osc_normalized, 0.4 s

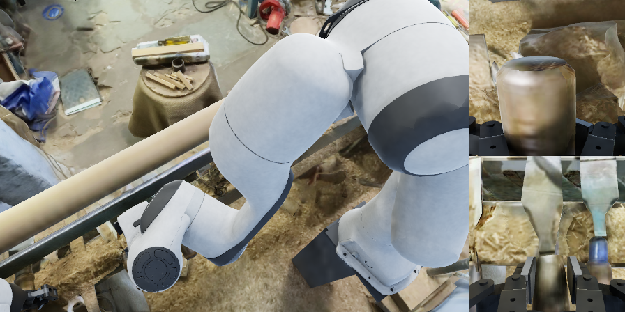R 287 154 81, 45 2 -89, 2 -100 -2, 26. L 277 440 95, 0 0 -100, 11 99 0, 0. Camera 30 78 865, 37 -23 -90, -54 -84 -1

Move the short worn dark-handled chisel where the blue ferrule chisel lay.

[0.015, 0.060, -0.145, -0.003, 0.003, -0.009, 1.00, 0.000, 0.000, 0.000, 0.000, 0.000, 0.000, 1.00]
